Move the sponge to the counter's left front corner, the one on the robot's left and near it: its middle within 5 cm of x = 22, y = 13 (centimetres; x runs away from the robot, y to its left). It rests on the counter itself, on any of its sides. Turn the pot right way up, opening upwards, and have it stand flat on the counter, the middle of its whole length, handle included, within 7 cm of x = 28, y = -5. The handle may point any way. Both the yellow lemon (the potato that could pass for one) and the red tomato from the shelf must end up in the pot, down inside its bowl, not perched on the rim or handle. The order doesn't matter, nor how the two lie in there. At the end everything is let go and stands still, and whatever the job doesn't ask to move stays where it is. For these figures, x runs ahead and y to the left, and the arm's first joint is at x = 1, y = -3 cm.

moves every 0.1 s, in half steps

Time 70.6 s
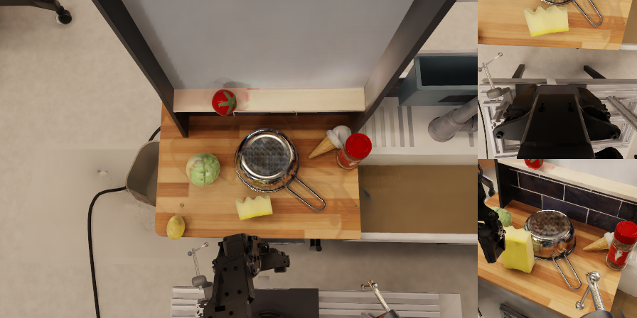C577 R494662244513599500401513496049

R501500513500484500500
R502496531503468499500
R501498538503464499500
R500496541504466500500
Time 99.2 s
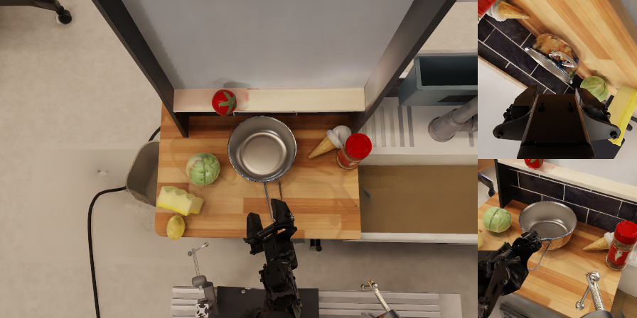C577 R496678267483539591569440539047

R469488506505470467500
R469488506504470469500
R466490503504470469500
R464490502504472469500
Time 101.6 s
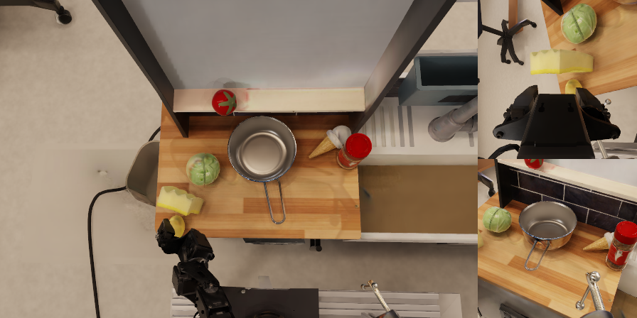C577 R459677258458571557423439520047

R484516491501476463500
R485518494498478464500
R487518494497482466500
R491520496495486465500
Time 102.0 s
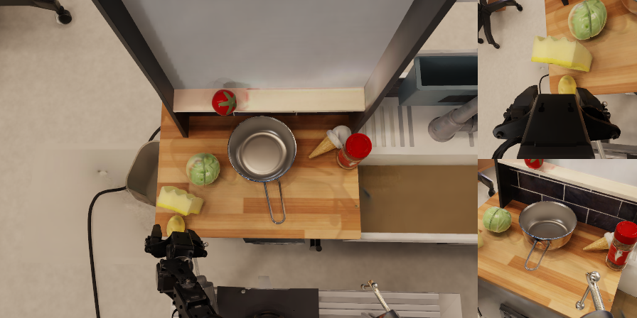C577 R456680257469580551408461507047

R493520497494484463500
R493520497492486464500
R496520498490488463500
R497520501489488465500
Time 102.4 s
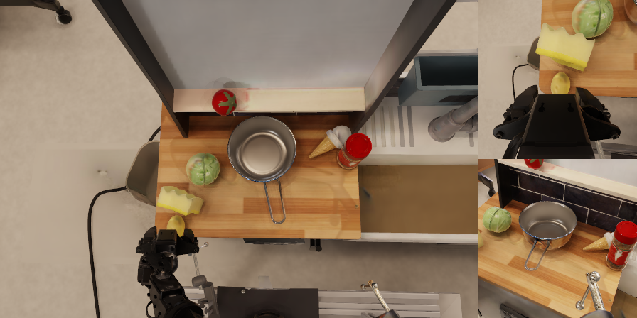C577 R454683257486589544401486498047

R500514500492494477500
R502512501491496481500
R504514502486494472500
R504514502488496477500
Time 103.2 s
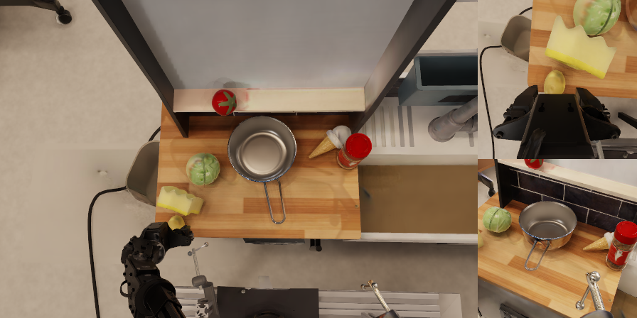C577 R454688257505594533400507494047

hold
R504502500
hold
R504502500
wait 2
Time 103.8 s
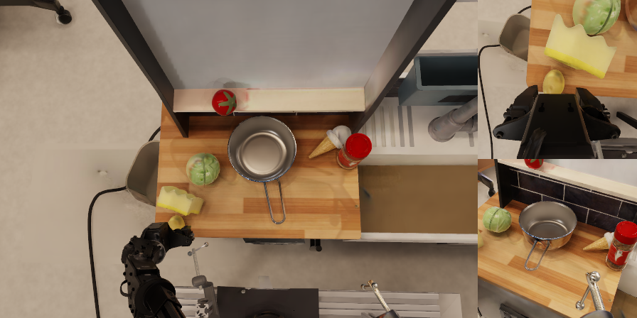C577 R454688257506594533401508493047

hold
R499514508
R495526511
R493528512
R494520513
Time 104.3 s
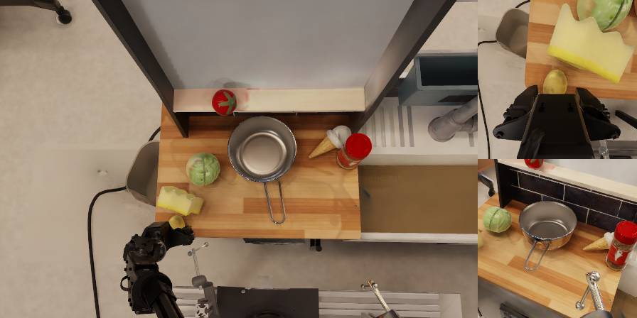C577 R454693258507595530401510493047

R497516512
R498514510
R500514511
R498512510
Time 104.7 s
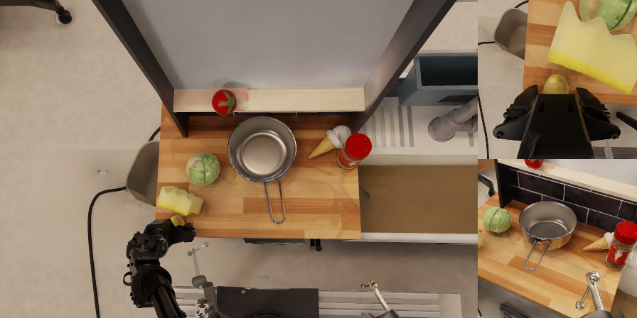C577 R454696259507595531401510493047

R499512508
R499512508
R498508506501500503475
R498502506501500503475
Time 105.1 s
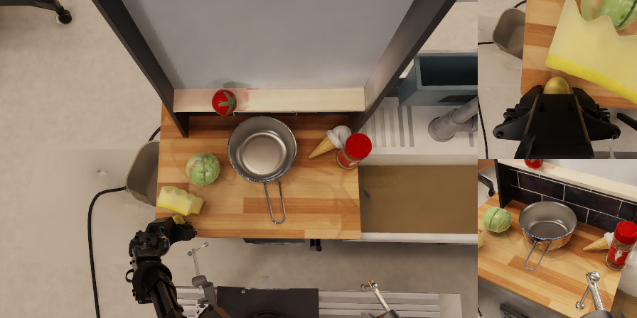C577 R454698260508595531401510493034

R497498503503500503486
R498498504503500503492
R497498503501498503493
R497500503502498501493
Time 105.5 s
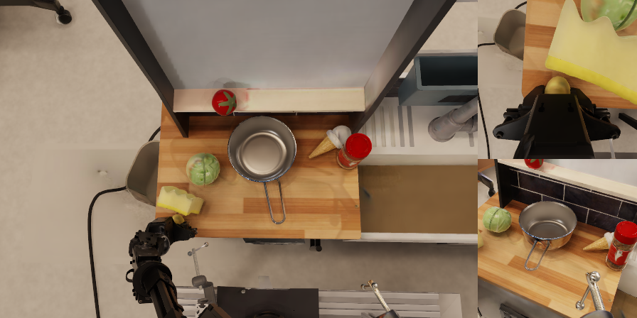C577 R454698260507595531401509494030

hold
hold
hold
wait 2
R499472491
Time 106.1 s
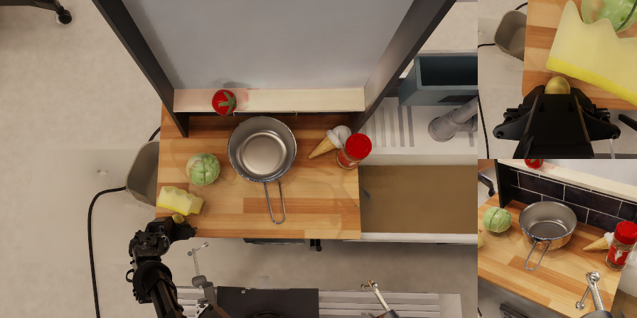C577 R454697260507595532401510493030

R499442482
R507412473
R513396469
R538398483495502507490
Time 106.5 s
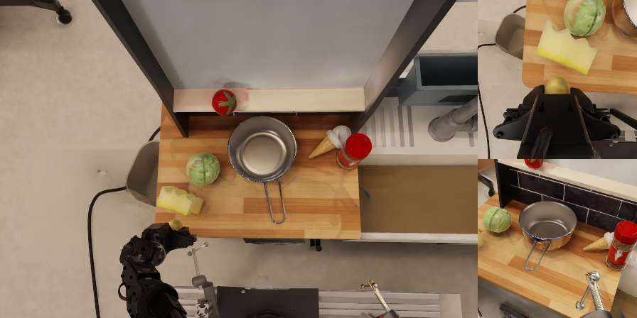C577 R457681256508595531401511492030

R558406497491502507490
R561440524491508505490
R547468542493506506490
R547482547492508503490
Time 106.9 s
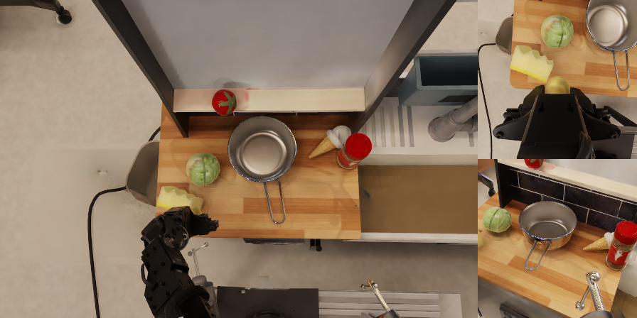C577 R468669262505596528401507493030

R530492526493506501504
R527504529492504503500
R535512541489502504490
R545514552490506502490
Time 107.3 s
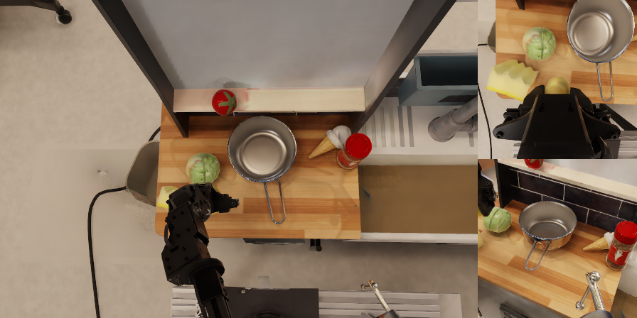C577 R476670270506597522400507494030

R525508533494504504490
R526514531494504504490
R535522539491502505504
R537522540491506505490
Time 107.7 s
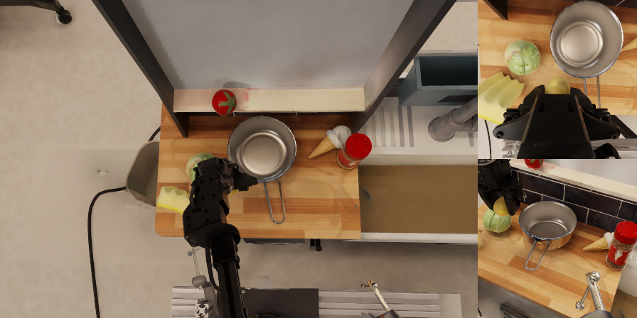C577 R483673277505598517400506496030

R536526537491506505493
R537534540491504505493
R525526524492504503493
R516526518491504505490
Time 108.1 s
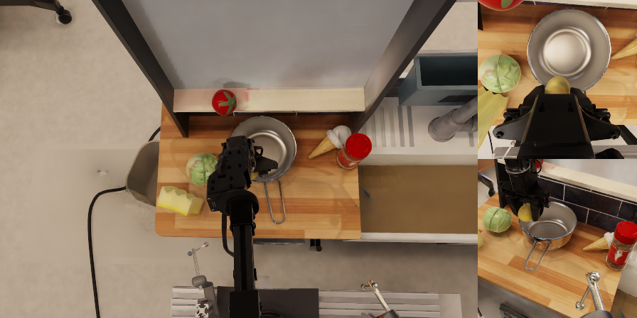C577 R490678284504599512400504498030

R517534520491502507490
R520540519489504506490
R515540515489504504490
R508536512489504504504
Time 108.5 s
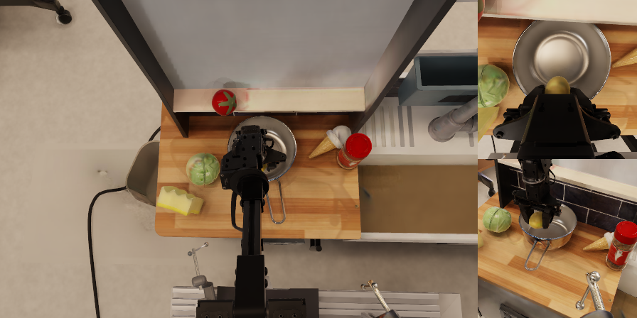C577 R494686287503600504400503499030

R503532508489504506500
R501520503493502506490
R500518500494502504490
R497518501494502504490
